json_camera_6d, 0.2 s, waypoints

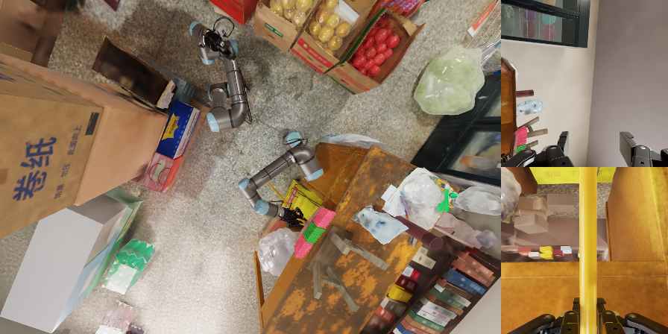R 317 321 1080, 87 35 35, 43 -88 -18, 19. L -94 -530 840, 63 66 -42, -43 -15 -89, 60. Camera 1644, 6 22 -97
{"right": {"position": [0.317, 0.321, 1.080], "rotation": [-0.252, -0.305, 0.918, 0.432, -0.885, -0.175], "gripper": 0.019}, "left": {"position": [-0.094, -0.530, 0.840], "rotation": [0.649, -0.738, -0.183, -0.427, -0.155, -0.891], "gripper": 0.060}}

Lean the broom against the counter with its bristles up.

{"right": {"position": [0.322, 0.321, 1.085], "rotation": [-0.249, -0.300, 0.921, 0.432, -0.885, -0.172], "gripper": 0.000}, "left": {"position": [-0.094, -0.530, 0.840], "rotation": [0.649, -0.738, -0.183, -0.427, -0.154, -0.891], "gripper": 0.060}}
